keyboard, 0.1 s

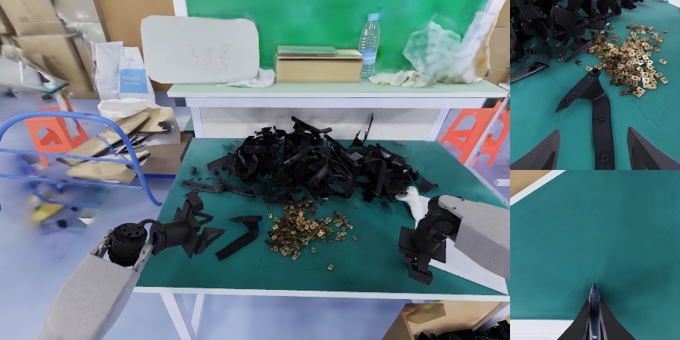R 427 622 400, 6 99 9, -88 1 48, 8. L -104 509 428, 71 41 57, 60 6 -80, 54. Base. Camera 634, 0 61 79, 100 0 0

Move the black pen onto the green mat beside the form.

R> r5 w1 x6
